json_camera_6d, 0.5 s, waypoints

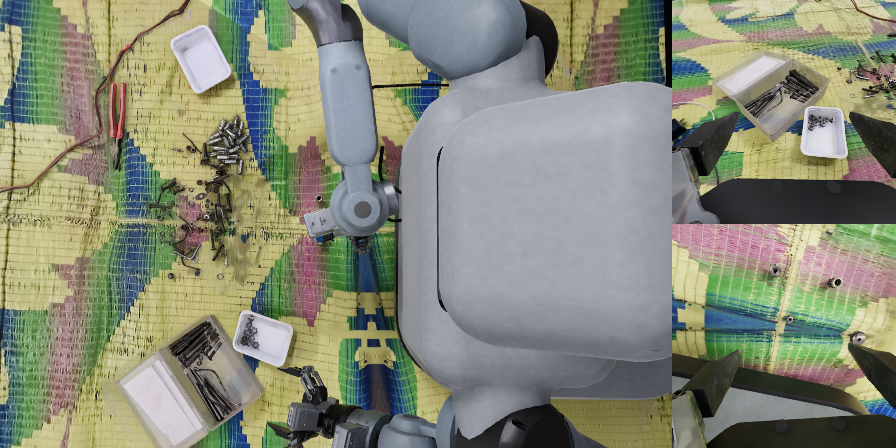R 35 -8 1223, 0 6 100, -28 -96 6, 101. L -119 324 1119, -79 -11 60, 18 -98 6, 101. Camera 1358, 0 -6 -100
{"right": {"position": [0.035, -0.008, 1.223], "rotation": [-0.959, 0.284, -0.020, -0.285, -0.957, 0.057], "gripper": 0.101}, "left": {"position": [-0.119, 0.324, 1.119], "rotation": [-0.580, -0.155, -0.800, 0.179, -0.982, 0.061], "gripper": 0.101}}

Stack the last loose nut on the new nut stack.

{"done": true}
